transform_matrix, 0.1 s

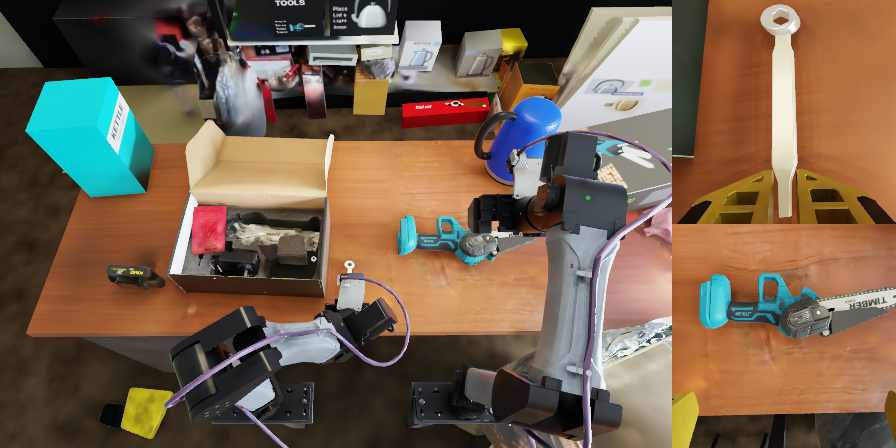R 276 -256 305, 45 1 -89, -2 -100 -2, 93. L 211 28 24, 66 -1 -75, -7 -100 -5, 7. Camera -83 35 923, 49 2 -87, 0 -100 -2
right matrix: 0.893 -0.022 0.449 0.276 -0.027 -1.000 0.006 -0.256 0.449 -0.018 -0.893 0.305; gripper: 0.093
left matrix: 0.744 -0.068 0.664 0.211 -0.082 -0.997 -0.010 0.028 0.663 -0.047 -0.747 0.024; gripper: 0.007

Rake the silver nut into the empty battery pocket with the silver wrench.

right matrix: 0.893 -0.022 0.450 0.275 -0.027 -1.000 0.006 -0.256 0.449 -0.018 -0.893 0.305
left matrix: 0.769 -0.073 0.635 0.214 -0.070 -0.997 -0.029 0.027 0.636 -0.022 -0.772 0.107; gripper: 0.000
